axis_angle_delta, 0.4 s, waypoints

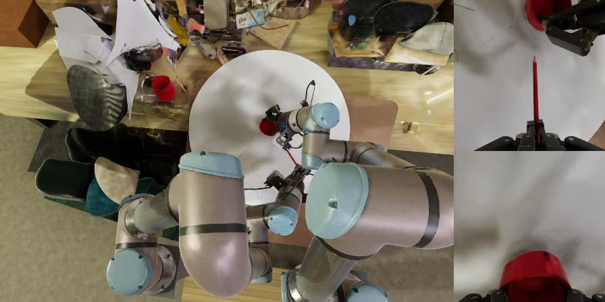R 555 -36 31, 25 50 -83, -73 -47 -50, 53. L 406 -161 4, 74 -24 -63, 43 -54 72, 6. Camera 82 0 982, 35 11 -93, 13 -99 -7

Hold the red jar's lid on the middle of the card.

right position: 1.6 -0.9 2.8; rotation: 0.09 -0.99 -0.08 0.1; gripper: 8.8
left position: -2.9 0.2 1.2; rotation: 0.81 0.44 -0.38 9.2; gripper: 0.0
